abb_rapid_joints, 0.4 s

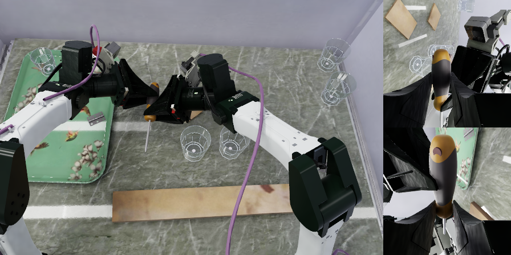R joints 28 115 84 -4 -42 61, 381 61 167, 21 88 -42, -2 -43 -90, 26. L joints -12 111 78 -3 51 -53, 432 68 169, 35 -86 -38, 2 -40 92, 28. Camera -5 3 856, 45 -5 -89, -1 -100 6
T_ROB_R: MoveAbsJ [28.3,114.9,84.1,-3.7,-41.9,60.5], vmax, fine, tool0;
T_ROB_R: g_MoveTo 25.9;
T_ROB_L: MoveAbsJ [-11.9,111.3,78.0,-3.1,50.9,-52.8], vmax, fine, tool0;
T_ROB_L: g_MoveTo 28.1;

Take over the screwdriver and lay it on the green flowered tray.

T_ROB_R: MoveAbsJ [28.5,115.1,84.4,-3.9,-43.2,60.3], vmax, fine, tool0;
T_ROB_R: g_MoveTo 53.7;
T_ROB_L: MoveAbsJ [-11.9,111.1,77.9,-3.0,49.8,-53.1], vmax, fine, tool0;
T_ROB_L: g_MoveTo 0.0;
